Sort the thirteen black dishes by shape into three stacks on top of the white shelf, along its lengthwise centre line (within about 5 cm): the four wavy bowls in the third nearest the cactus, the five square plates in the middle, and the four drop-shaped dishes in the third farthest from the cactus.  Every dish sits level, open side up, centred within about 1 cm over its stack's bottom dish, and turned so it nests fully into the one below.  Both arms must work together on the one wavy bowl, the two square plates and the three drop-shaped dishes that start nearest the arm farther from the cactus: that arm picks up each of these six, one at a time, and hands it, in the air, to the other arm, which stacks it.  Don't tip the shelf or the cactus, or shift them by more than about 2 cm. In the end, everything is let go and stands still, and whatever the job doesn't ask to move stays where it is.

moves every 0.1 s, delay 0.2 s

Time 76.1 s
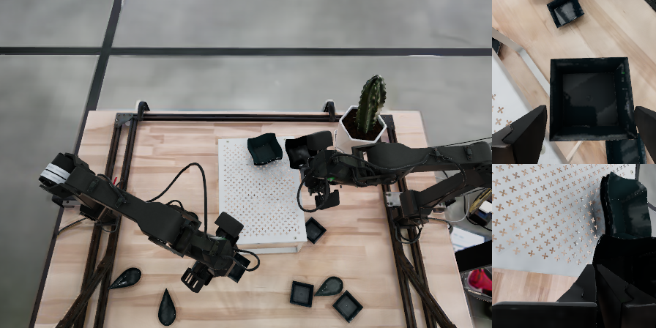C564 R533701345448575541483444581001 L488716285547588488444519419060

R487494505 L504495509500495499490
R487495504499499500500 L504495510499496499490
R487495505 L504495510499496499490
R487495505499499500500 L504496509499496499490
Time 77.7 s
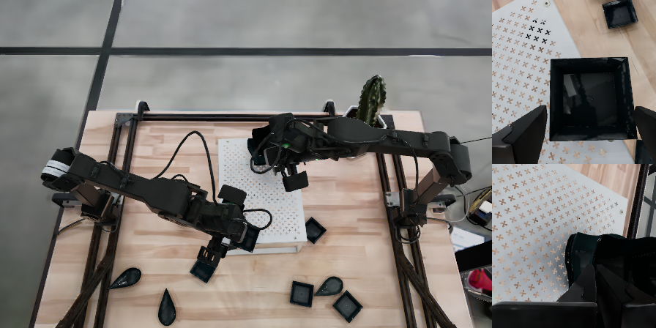C564 R513699352448581529476454585001 L495711301551586495464517408060

R498513500497497499500 L504498511498497500490
R499514500 L504499511499497500490
R499514500 L504498510499497499490
R500510500 L504499511498497499490
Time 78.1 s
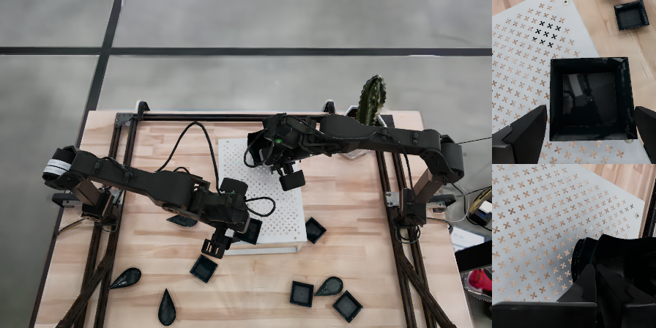C564 R511704353449583522471459587001 L497710305552586496468515406060

R500508500 L505499512498496500490
R500503500500500500514 L504499511498497500490
R501500500500500500513 L504498512499497500490
R500497500500500500509 L504499511499497500490
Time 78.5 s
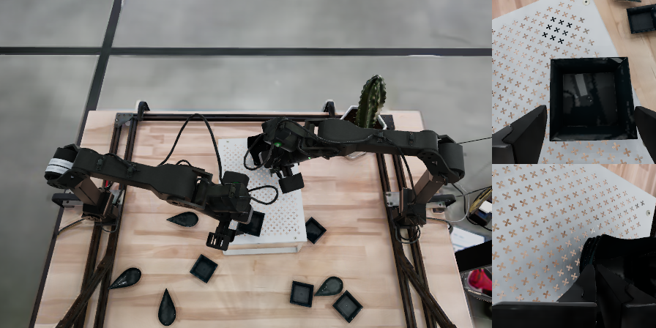C564 R511708353449583521471460587002 L499710310552585496473513405060

R501496500 L505499512499497500490
R502492500 L504499512498497500490
R503489499 L504499512498497500490
R503485498497501504500 L504498512498497500490
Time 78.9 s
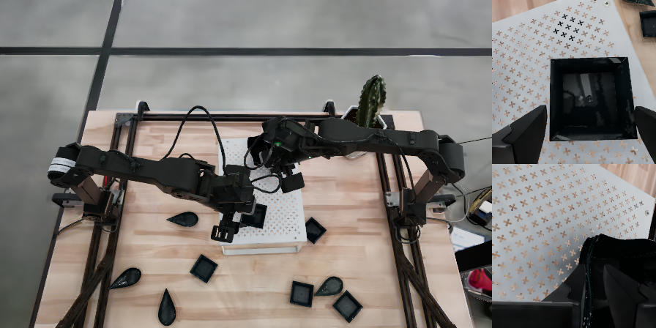C564 R511707353449583521471460587012 L501709315552585498477511403060

R504486497494502507500 L505499513498497500490
R505488494491503510500 L505498513498497500490
R506491492489503511500 L505498513498497499490
R507494490489503512500 L505498512499497499490
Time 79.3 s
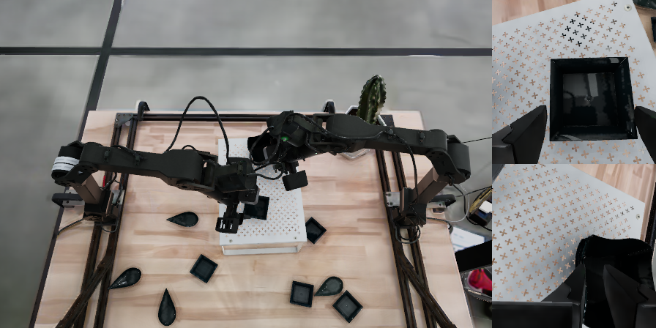C564 R512702352444581518474463589012 L503709320553585498481509402060

R508496488490503511500 L504499513499497500490
R507498489491503510500 L504498511498497500490
R506499489491503509500 L504498511498497500490
R506500491492502509540 L504499510
